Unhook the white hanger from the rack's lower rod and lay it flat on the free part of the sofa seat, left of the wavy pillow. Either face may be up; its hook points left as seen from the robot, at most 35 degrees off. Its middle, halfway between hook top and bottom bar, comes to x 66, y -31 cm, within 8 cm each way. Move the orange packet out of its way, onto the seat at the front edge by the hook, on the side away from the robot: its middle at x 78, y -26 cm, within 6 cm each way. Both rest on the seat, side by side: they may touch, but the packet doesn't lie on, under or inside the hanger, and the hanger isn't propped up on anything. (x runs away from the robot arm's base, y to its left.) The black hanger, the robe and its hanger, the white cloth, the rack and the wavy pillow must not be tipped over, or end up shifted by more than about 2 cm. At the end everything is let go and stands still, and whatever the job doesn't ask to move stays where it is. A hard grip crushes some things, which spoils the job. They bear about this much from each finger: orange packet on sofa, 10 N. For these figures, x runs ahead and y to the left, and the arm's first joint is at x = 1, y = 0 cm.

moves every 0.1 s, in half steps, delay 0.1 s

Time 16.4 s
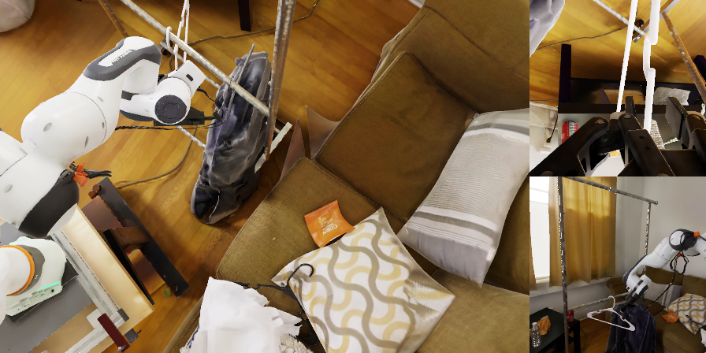C583 R437806363486583553401485498034e400668269

R496520513
R496520513
R497514511500498497465
R497508508500498497465
R499504507500498497469
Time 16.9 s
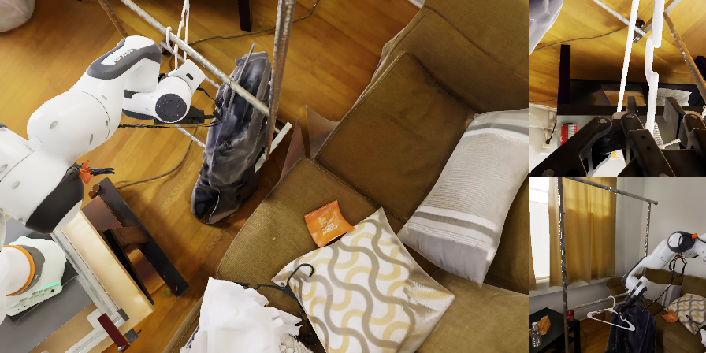C583 R436809365486583553401485498025e401671271

R499502504499500499480
R500500503499500499490
R499502501499500499493
R499502501499500499493
R499502501499500499493
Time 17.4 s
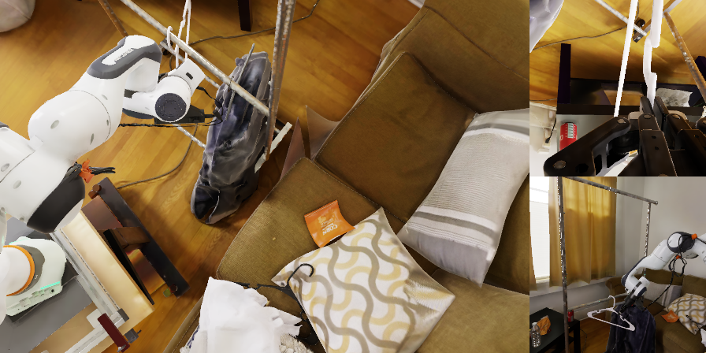C583 R436809365486583553401486497006e401671271

hold
hold
R503502497
R504502496
R501502496
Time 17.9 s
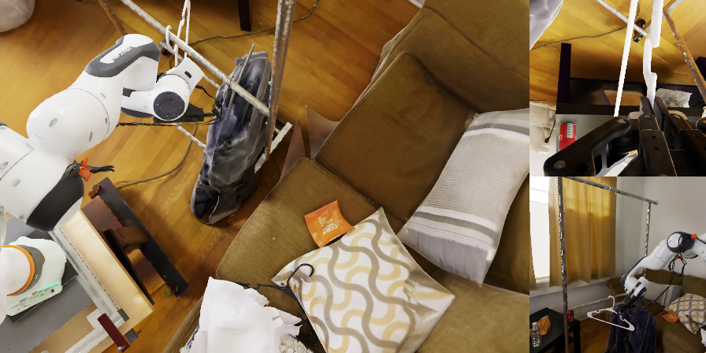C583 R436809366487584553401486497006e401671271

R501502496
R501502496
R501502496
R501502496
R501502496
R499500496
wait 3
R497484497
R496468496499500504493
R493442493
R489414492497498506493
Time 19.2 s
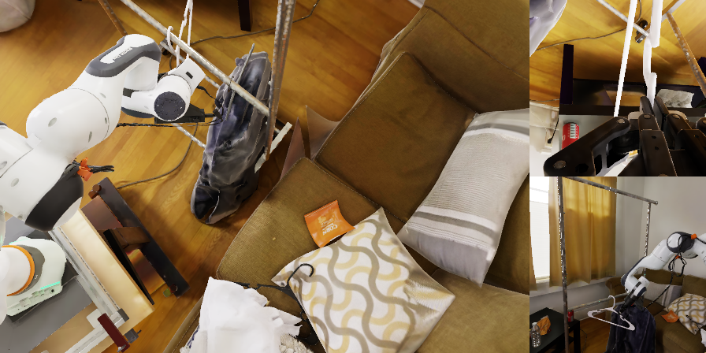C583 R437809366488584553401487498006e400671272

R474402460496498504493
R464398428496498504493
R454414401
R452428387497500506493
R453440388
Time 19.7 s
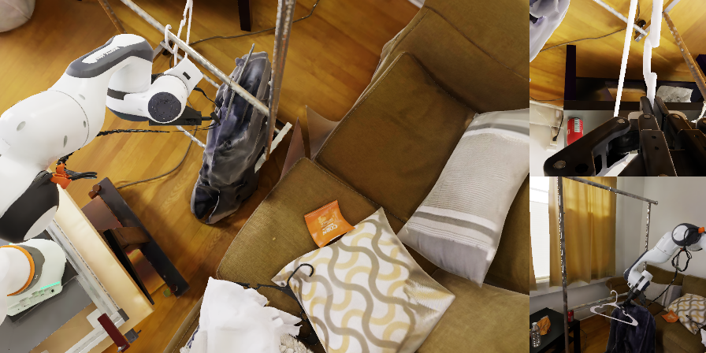C583 R437798361488585552401486500006e395661267

R452444393
R450444397501496501493
R452444404
R450442405503496500493
R452442404
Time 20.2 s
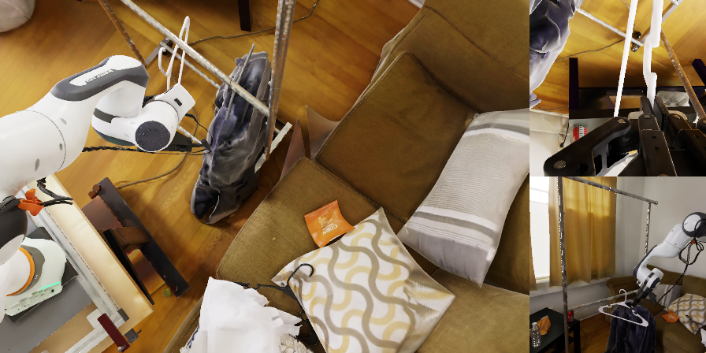C583 R433791341489585551401484506006e389649257

R453442408504496499493
R454442407504496499493
R456442405504496499493
R456444408504496499493
R461442405
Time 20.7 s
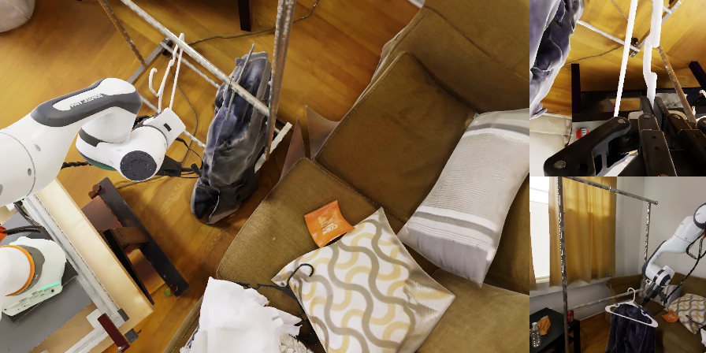C583 R429785324490585551402483508006e380641248

R469442404504496499493
R474442404
R486440404503498497493
R493438402
R498438402500496497493
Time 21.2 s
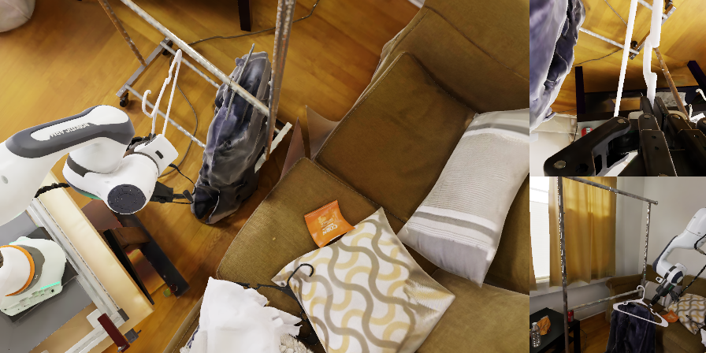C583 R428778308491584553402483511006e369635239

R508438407500498497493
R514438409
R518438414500500500493
R508452438
R514454441499500501493
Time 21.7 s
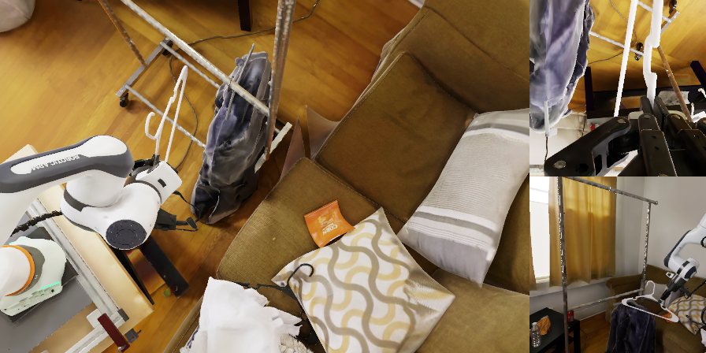C583 R433769293493584554402484513006e359632231

R517454441497500500493
R527450431497502500493
R520456446
R527456445499502501493
R532456442499502501493
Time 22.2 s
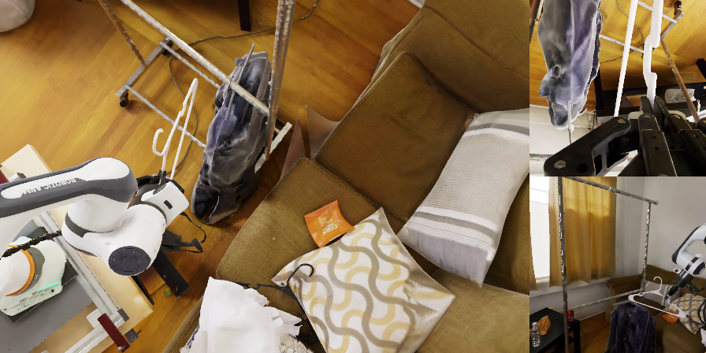C583 R439763283495584554403484516006e354631228

R542452435499502501493
R534460449
R539468446497504503493
R545478443494508503493
R555482436494510503493
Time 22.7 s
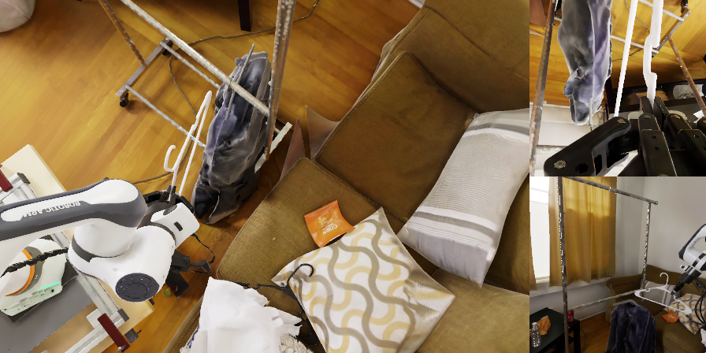C583 R447757272498584554404484521006e354631226

R542488452496506504493
R549502453494510506493
R555516453493514507493
R566526447493518507493
R556524457494512506493
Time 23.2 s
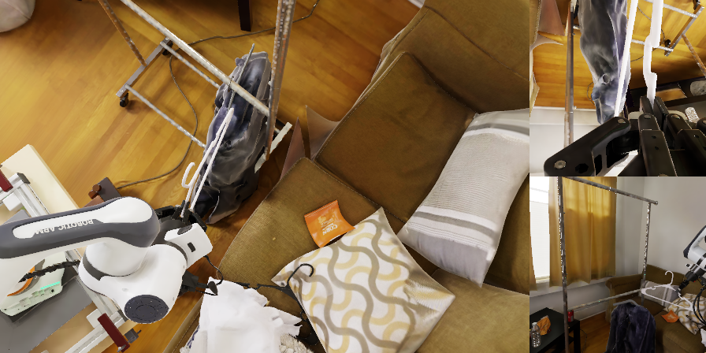C583 R456755263502585553406483531006e357631225

R561536459492514506493
R566544462490518504493
R576554460489522506493
R559544472493516504493
R562548471493518504493
